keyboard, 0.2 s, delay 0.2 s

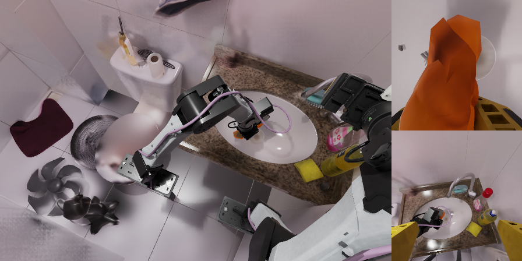R 305 352 190, 41 63 67, 85 0 -52, 94. L 215 900 352, 24 96 12, 57 -4 -82, 33. Camera 814, 0 93 36, 100 0 0

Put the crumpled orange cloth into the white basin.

L> d1 f5 x33
